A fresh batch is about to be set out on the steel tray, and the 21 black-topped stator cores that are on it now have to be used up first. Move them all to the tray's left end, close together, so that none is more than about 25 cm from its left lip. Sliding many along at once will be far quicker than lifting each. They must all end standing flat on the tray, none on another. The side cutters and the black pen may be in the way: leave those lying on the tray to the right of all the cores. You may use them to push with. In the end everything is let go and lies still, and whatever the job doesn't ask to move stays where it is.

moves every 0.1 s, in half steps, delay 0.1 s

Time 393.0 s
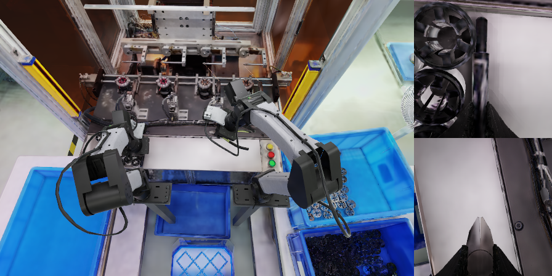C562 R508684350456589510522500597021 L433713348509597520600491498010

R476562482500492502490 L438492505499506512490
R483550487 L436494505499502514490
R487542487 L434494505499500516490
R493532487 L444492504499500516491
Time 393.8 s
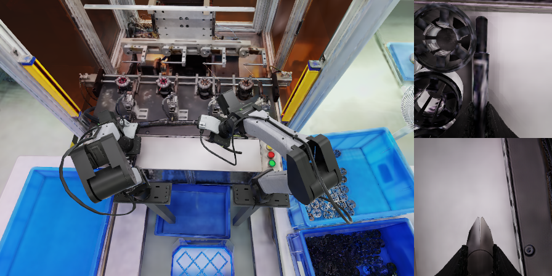C562 R504692350454588511518497598021 L427713348511598519599490495010

R506520477490500497490 L464492505501498516490
R504518480492500497490 L468492505501498514490
R503512484494500498490 L472492504501498514490
R501506490 L474492504499496512490
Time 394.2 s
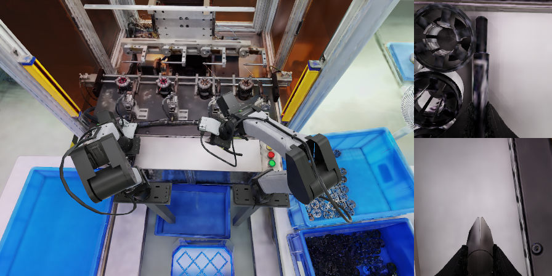C562 R504694348455589509518499598021 L426713348509598519599492494010

R502502496 L476492504499496510490
L478492504501496510490
L482492503501496508490
L486494503500498506490
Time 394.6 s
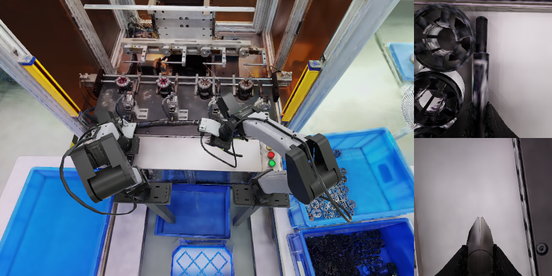C562 R505694347455589508518500598021 L424713348506598519600495495010

L490494503
L494494502
L500496502
L502496502
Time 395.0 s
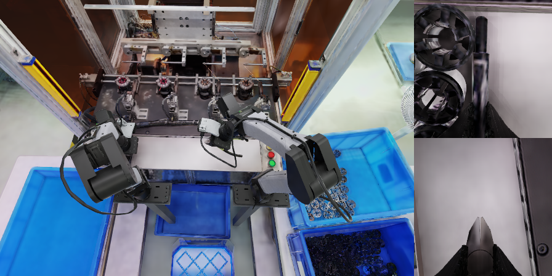C562 R504694347454589508518500598021 L422713348504598519600497496010

L502496502
R500512498 L518486503
R500526498 L536476501
R500544500 L562468501502524500490
R496554506 L588468499502548496490
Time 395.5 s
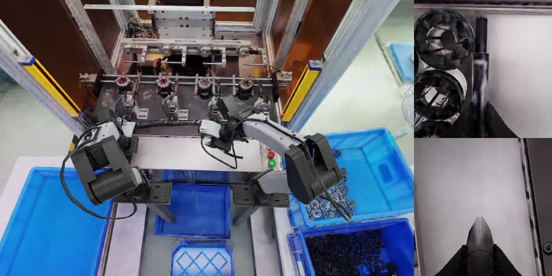C562 R506698345456590506518502598021 L423710349498598520600503492010

R493556513 L610484491499570490490
R489552519508500505490 L619500481493582489490
R486540521508500505490 L619512477493588489490
R486528523511500507490 L615518477493590491490
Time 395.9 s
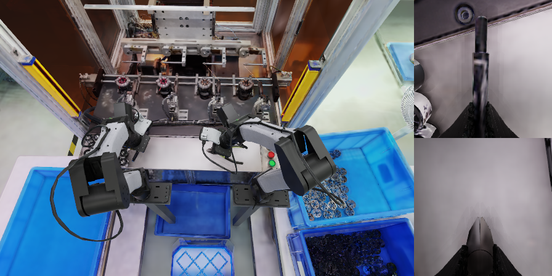C562 R506708344457590504518505598021 L437707351503598520589507455010

R486518523511500507490 L592528477493566489490
R487516519508500505490 L574538476491542489490
R489516517506502504490 L554544476491522487491
R491516515506502504490 L546546474491512487491
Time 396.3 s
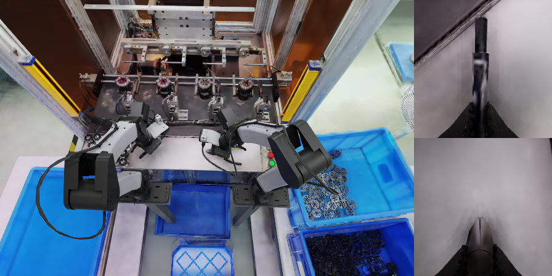C562 R506712346456590505518503598021 L446709351506598518573508433010

R493510511506500504490 L536538473491506485490
R495510508 L532530473491504485490
R496508504 L530524474491504485490
R498508502 L530524470489504485490
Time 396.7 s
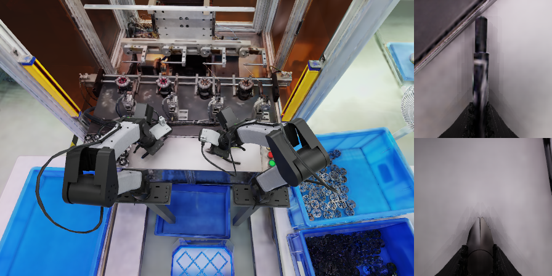C562 R505712347454589508519501598021 L447711352506598519572509432010

R498508500 L530524468489504485490
R500508500 L530524468489504485490
R500508500 L530518472489504485490
R502508498 L527510482493502487490
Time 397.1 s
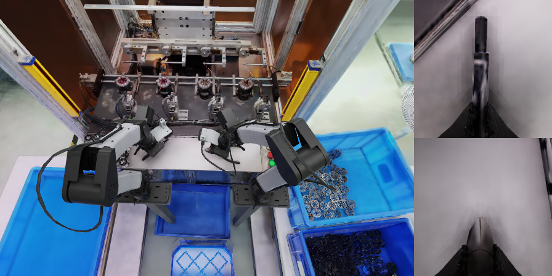C562 R504712347454588508518500598021 L448713350508598517572506431010

R504508498 L521506486495500488490
R504508496 L515504487495500492490
R504508496 L507502489496500494490
R506508496 L507504489496502496490
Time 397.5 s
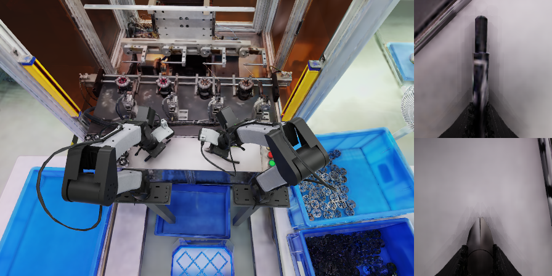C562 R504712348453588508518500598021 L450713350511598517572504431010

R506508496498500496526 L507502489496502496526
R506508496498500496526 L505502490496502496526
R504508498500500496521 L505504488496502496520
R508506499 L503504488
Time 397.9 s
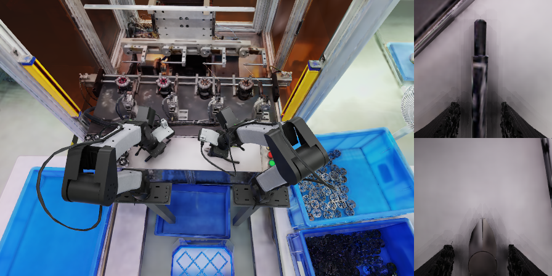C562 R504712347452588508518501598045 L450713350513598517572503431035

R508506499 L501504490
R510506497 L501504490
R514486497 L501484490
R518466499 L499464490
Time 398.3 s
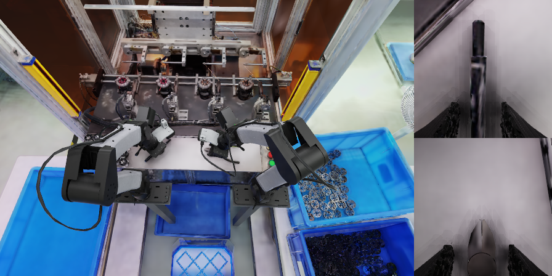C562 R503712347452588508518501598045 L451713349513598516572502430035

R528428500500506494500 L498426494500494500500
R533390505502510496500 L496390506506488500500
R540350521506532498500 L492352525516476497500
R550336520504550498500 L484336521514466495500
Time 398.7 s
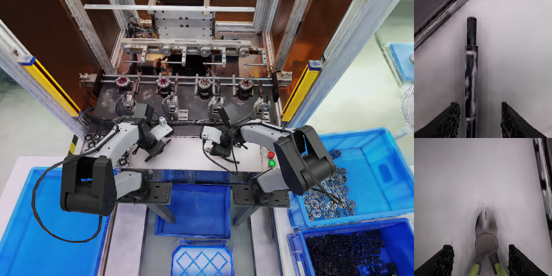C562 R506701348453587511523500597045 L451702349514597518574502433035

R567336515496564494500 L472334520512458495500
R579344514489574493500 L462336521510456495500
R590350521487578493500 L450344528510454495500
R594354523490578495500 L443348535509454493500
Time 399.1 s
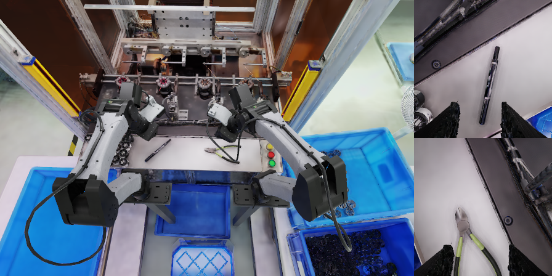C562 R514676355458587527552499585045 L447676355514595529586503449035

R600358526492578495500 L435360545509456493500
R601362528492578495500 L432368554511458493500
R592384525490570495500 L438384551510464495500
R584402519490564495500 L445396544512468495500
